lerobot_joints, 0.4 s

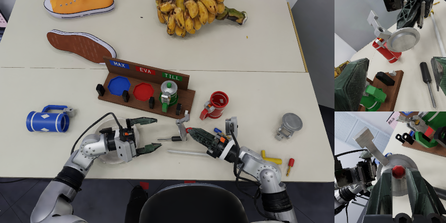R joints -4 -31 -3 -23 89 47 11, 261 -50 106, 58 81 -5, 42 -35 -83, 15. L joints -28 57 -38 11 -26 -50 -42, 257 49 113, 16 -98 -7, -77 -9 -63, 68. Camera 79 30 678, 39 -2 -92, -5 -100 0
{"right_j1.pos": -4.1, "right_j2.pos": -30.6, "right_j3.pos": -2.6, "right_j4.pos": -23.2, "right_j5.pos": 88.9, "right_j6.pos": 46.6, "right_j7.pos": 11.3, "right_grip.pos": 18, "left_j1.pos": -28.3, "left_j2.pos": 56.9, "left_j3.pos": -38.4, "left_j4.pos": 10.6, "left_j5.pos": -26.3, "left_j6.pos": -49.8, "left_j7.pos": -42.0, "left_grip.pos": 83}

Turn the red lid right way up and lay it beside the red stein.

{"right_j1.pos": -8.2, "right_j2.pos": -47.1, "right_j3.pos": -10.1, "right_j4.pos": -21.6, "right_j5.pos": 93.3, "right_j6.pos": 55.6, "right_j7.pos": 7.8, "right_grip.pos": 0, "left_j1.pos": -28.5, "left_j2.pos": 55.6, "left_j3.pos": -42.4, "left_j4.pos": -8.2, "left_j5.pos": -26.5, "left_j6.pos": -18.3, "left_j7.pos": -26.1, "left_grip.pos": 52}
